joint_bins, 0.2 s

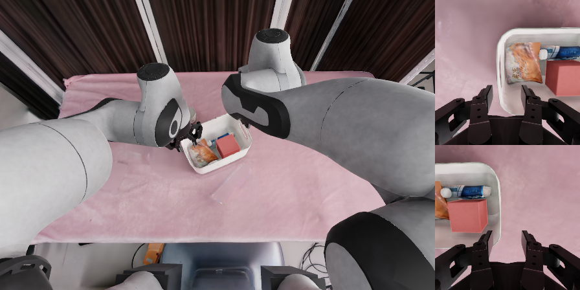R joints 5 13 9 -120 0 128 -56, 539 -119 173, -9 1 -100, 41 -91 -4, 40. L joints -8 2 -7 -137 -7 134 -79, 458 108 159, -9 -7 -99, 40 -92 2, 40. Camera 154 -23 866, 40 4 -92, 1 -100 -3

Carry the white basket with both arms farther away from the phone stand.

129 130 129 130 128 126 129 120 129 127 129 126 128 128 130 120
